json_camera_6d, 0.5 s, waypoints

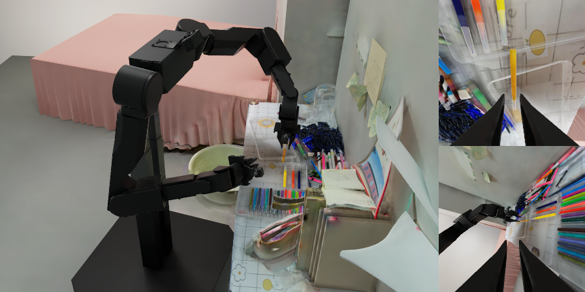R 122 56 1514, 68 -30 67, 20 95 22, 19. L 273 0 1799, 0 83 56, -97 -13 19, 25. Base. Camera 1067, 0 -83 -56
{"right": {"position": [0.122, 0.056, 1.514], "rotation": [0.709, 0.017, -0.705, 0.201, 0.954, 0.224], "gripper": 0.019}, "left": {"position": [0.273, 0.000, 1.799], "rotation": [-0.231, 0.543, -0.807, -0.973, -0.125, 0.195], "gripper": 0.025}, "base": [0.000, 0.000, 0.000]}

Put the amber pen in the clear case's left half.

{"right": {"position": [0.122, 0.056, 1.514], "rotation": [0.709, 0.016, -0.706, 0.202, 0.953, 0.224], "gripper": 0.019}, "left": {"position": [0.267, 0.026, 1.817], "rotation": [-0.204, 0.549, -0.810, -0.979, -0.118, 0.166], "gripper": 0.026}, "base": [0.000, 0.000, 0.000]}
